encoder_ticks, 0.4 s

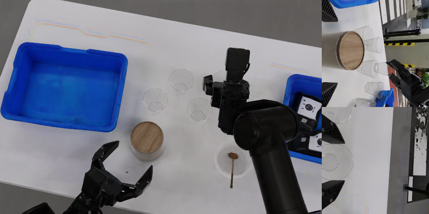R joints -42 -2 30 -67 -47 54 -36, 641 -42 98, 64 7 -77, 11 -99 0, 69. L joints 19 41 -27 -111 26 -2 11, 400 141 85, 86 -39 -34, -41 -91 1, 103. Camera 149 24 1138, 34 8 -94, 22 -98 0
1573,2020,2384,1281,1513,2662,1641,69,2268,2513,1738,789,2343,2029,2176,103

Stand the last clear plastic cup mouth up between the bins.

1562,2004,2412,1287,1473,2645,1628,62,2271,2512,1734,803,2329,2013,2174,103
